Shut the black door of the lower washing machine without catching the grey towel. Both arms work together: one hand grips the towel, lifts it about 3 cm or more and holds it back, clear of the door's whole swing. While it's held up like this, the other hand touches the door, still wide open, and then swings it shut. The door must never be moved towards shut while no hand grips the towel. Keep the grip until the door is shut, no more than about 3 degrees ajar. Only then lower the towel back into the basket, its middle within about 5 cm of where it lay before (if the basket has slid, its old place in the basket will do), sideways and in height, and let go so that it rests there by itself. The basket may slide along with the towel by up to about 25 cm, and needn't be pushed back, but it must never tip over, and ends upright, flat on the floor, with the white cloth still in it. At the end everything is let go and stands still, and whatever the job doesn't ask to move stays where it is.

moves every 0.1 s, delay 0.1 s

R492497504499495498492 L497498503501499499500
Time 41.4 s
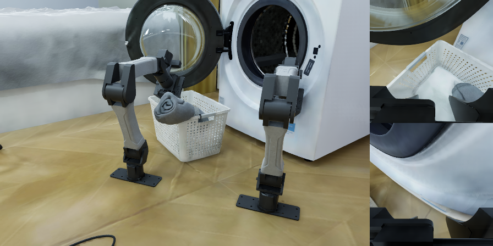C522 R598606532527570566592500462070 L484604581529568568593499462074

R484493507498489496492 L494496506502497497500
R468487512496479493494 L488491512503495495500
R454488514493471490506 L482488516505493492500
R445493511490466489500 L480486519505492491500
R443497506488465487500 L481484519506492489500
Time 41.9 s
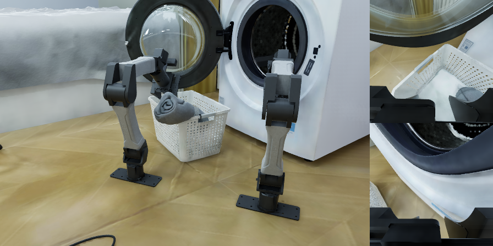C522 R588596539517565574598492484062 L478602586526564573595496470074

R444499500487464486500 L481484518506493489500
R444499497488464485500 L480484518507493489500
R445498493489464485500 L479484518507493489500
R444499491490463484500 L478484517507493489500
R444499488491463484500 L476485517507493489500
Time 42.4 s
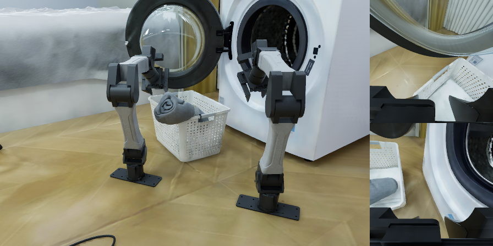C522 R568589542499567575595477522062 L468597593523556580597489480074

R444499486491463484500 L474487517507493489500
R445500483492463484500 L473489517507493488500
R445500480493462484500 L473491517506494488500
R445501476494462483500 L472495517505494488500
R446500474495462483500 L472499518504495489500
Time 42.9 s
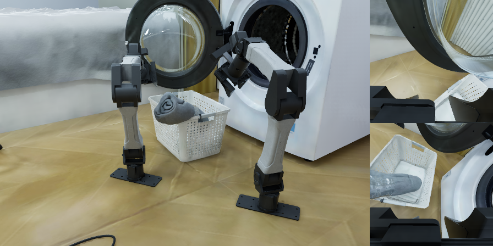C522 R544581540477569569567460563062 L453590600517543589597478492074

R448500472496462483511 L473501519504496489500
R450500470497462483511 L473503521504497488500
R451501466497462483507 L473500522506498488500
R452502464498462483500 L473498523507499488500
R453503461499462484500 L474495524508501489500
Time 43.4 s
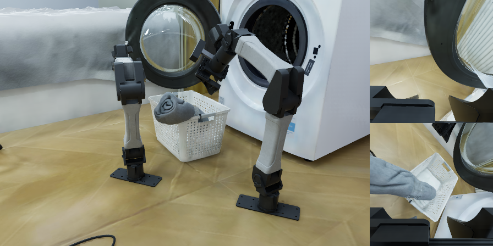C522 R525574532461570559531450581074 L441587606513534593595469498074

R455503459500462484500 L475493524509502490500
R458503456501462484500 L475490525510503490500
R459503455502462484500 L475487525511504491500
R462504452503462484500 L474486525511505491500
R464505451503462484500 L473487524512506492500
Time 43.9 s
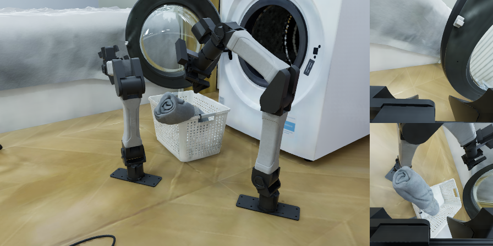C522 R506568519447572544486441580074 L428584614514521597592460495074

R473507458502468486500 L479491519510506493500
R481510466501474487500 L485495514507506494500
R492514478499483489500 L494499509504506496500
R496515485498489491500 L498501506502505497500
R498515489497493492500 L500504504500503497500
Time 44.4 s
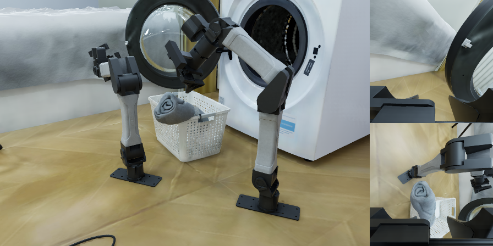C522 R497565508442575532458439567074 L421578619519508598589457486074

R497515491496494493500 L499508503499502497500
R497514491496494494500 L498509503498501497500
R497514491496494494500 L498510503498501497500
R498514491496495494500 L498511503497501496500
R498514491497495494500 L498511503497501496500
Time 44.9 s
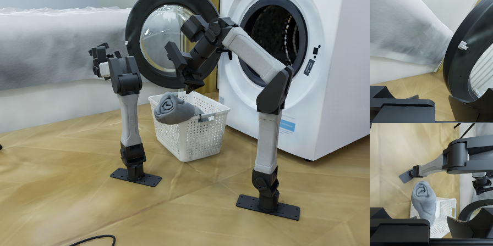C522 R497566507442575531457439567074 L421578619520507598589457485074

R498513491497495494500 L498511503497501497500
R498513492497495494500 L497511503497501497500
R498513492497495494500 L497511503497501497500
R498513491497495495500 L497511503497501497500
R498513491496495495500 L497512503497501497500
R498513491496495495500 L497511503497501497500
R497513491497495495500 L497511503497501497500
R498513492497495494500 L498509502498500497500
